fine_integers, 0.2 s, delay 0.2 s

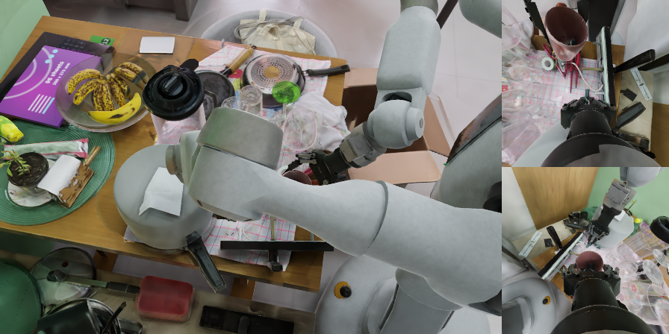R 350 50 136, 51 37 -77, 82 -48 31, 80. L 452 151 52, -17 -14 -98, -47 88 -4, 14. Camera 178 520 1040, 27 -44 -85, -86 -52 0
35049,5027,13573,-24546,-15845,-10477,7963,45150,15141,5186,7096,-28556,1388,1357

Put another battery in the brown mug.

35051,5038,13585,-24535,-15855,-10493,6242,43802,13153,14298,7150,-28766,2244,0
